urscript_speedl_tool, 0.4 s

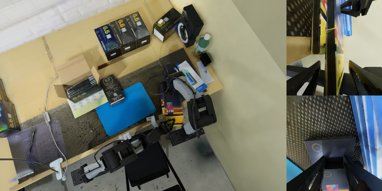R 156 1106 318, 0 100 5, 100 0 5, 47. L 155 1115 125, 73 28 62, 34 -94 2, 68. Camera 1139, -1 97 25, 100 1 0

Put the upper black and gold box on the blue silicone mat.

speedl(in_tool([0.030, 0.015, -0.027, -0.03, -0.07, 0.00]), a=5) # right
rq_move(135) # right
speedl(in_tool([0.004, 0.013, -0.006, 0.00, 0.00, 0.00]), a=5) # left
rq_move(90) # left
